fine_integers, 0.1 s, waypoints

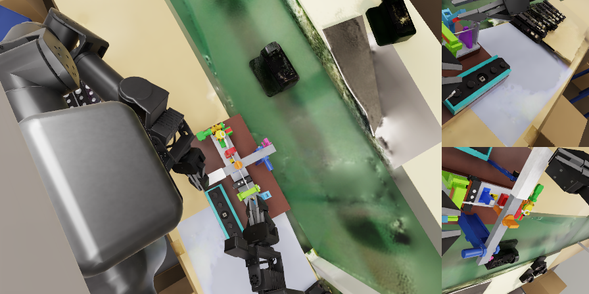R 270 -137 188, 38 80 -47, 79 -2 61, 18. L 158 -18 210, 3 -72 -69, -70 48 -53, 8. Camera 192 -67 973, 8 16 -98, 88 -48 0
27013,-13671,18759,-14884,-20615,-15065,1756,15819,-1758,21020,10169,-24672,10636,815

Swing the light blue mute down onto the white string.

25373,-13601,17066,-12638,-21080,-17439,1694,15785,-1766,20994,10275,-24746,10708,729
